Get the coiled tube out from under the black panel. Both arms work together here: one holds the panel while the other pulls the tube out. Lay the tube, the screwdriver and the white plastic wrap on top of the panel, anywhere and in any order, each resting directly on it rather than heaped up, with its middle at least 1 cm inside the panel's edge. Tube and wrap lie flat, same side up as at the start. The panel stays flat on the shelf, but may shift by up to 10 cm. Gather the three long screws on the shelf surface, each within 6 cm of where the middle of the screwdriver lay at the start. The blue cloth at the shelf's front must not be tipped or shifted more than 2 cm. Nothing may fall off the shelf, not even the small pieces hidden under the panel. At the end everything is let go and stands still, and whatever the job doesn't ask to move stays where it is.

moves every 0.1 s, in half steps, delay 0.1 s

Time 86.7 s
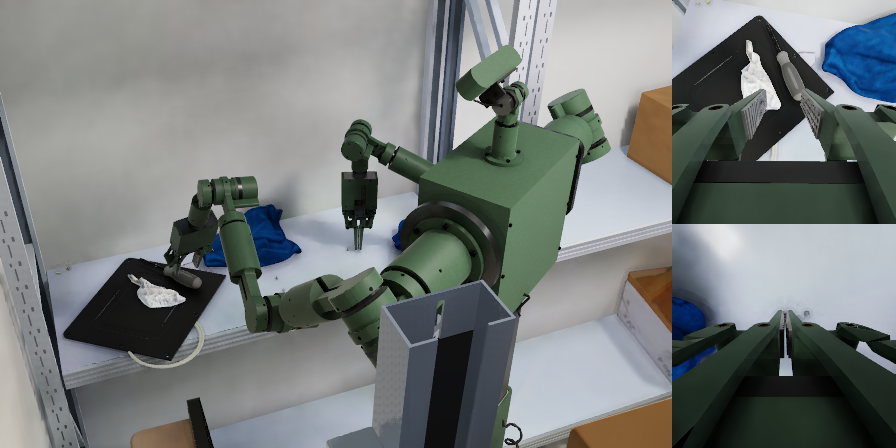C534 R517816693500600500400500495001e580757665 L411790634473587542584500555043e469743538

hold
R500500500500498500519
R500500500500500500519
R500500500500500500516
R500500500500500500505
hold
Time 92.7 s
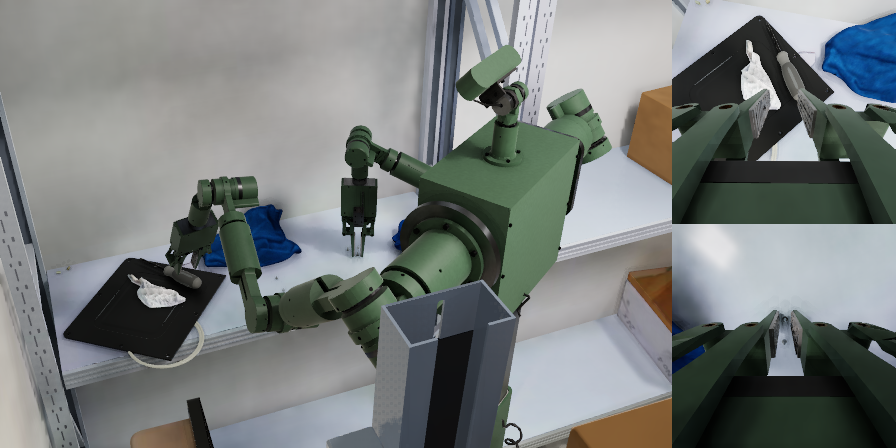C534 R516816684500600500400500503016e581759662 L411790634473587542584500555035e469743537

hold
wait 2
R500474500 L506506478492512499500
R500446500 L511514457483524497500
R470442479503480508500 L512518442479534498500
R444446459505460514500 L516522430476540498500
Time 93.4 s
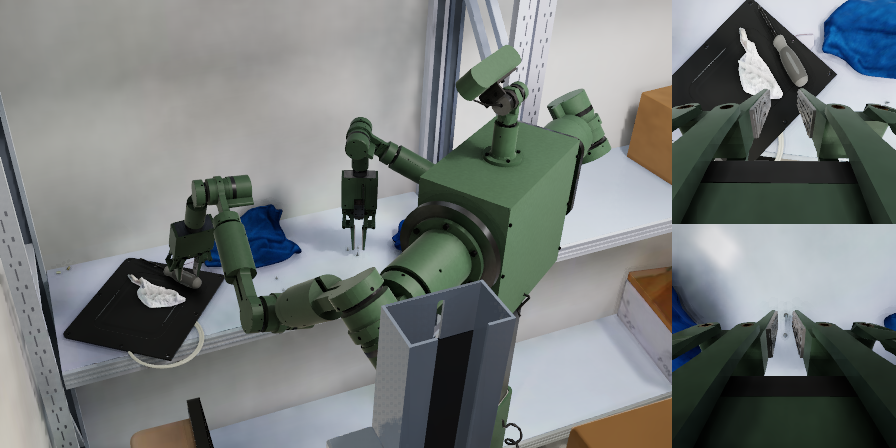C534 R515808683499600500400499499018e579757662 L413792628480590537590503543034e467741536

R434464449504450516500 L517524428475540496500
R429480445507444520500 L516524430475540496500
R430484444507444520500 L516522430473542497500
R430486444506444518500e497492507 L516522430473542497500
R430486444506444518500e494490512 L516520430476540498500
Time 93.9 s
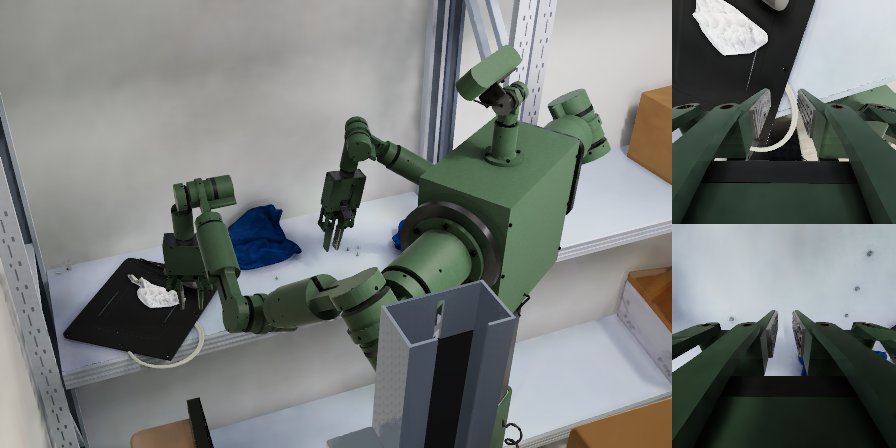C534 R496800669481598501415484450018e576754659 L418799607495598518600505502034e460738531

R431484449506444518500 L515522428475540496500
R421490451511448522500 L512520442480532497500
R411496458514450527500 L510512459486522498500
R402510477521460532500 L505508479492512499500
R393522495528470539500
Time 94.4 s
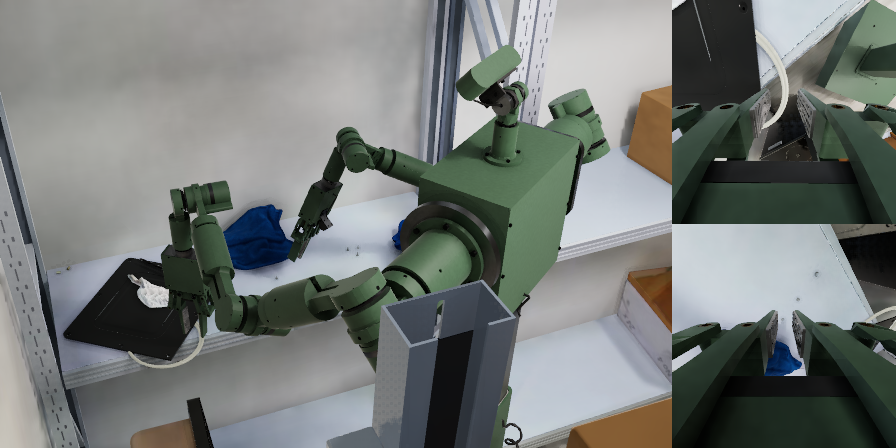C534 R473798656459591496456477413018e575752660 L422804592500600500596500472034e458736529

R394528500529472541500
R396530503529476541500
R399530504530476538500
R402530504530476538500e507506507
R427524505521484529500e501498504
